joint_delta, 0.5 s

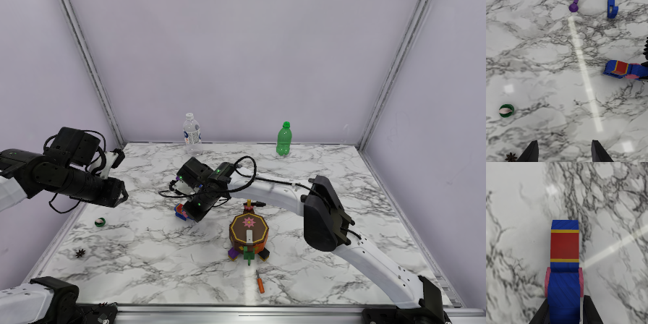R joints 62 152 142 -49 0 2, 297 156 54, 25 45 -86, 87 -49 0, 22. L joints -16 58 54 -55 -1 -3, 246 334 189, 52 -11 -85, -21 -98 0, 46. Camera -174 1 659, 77 -1 -64, 0 -100 1

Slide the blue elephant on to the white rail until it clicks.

R500495495496500500490 L500500500500500500501
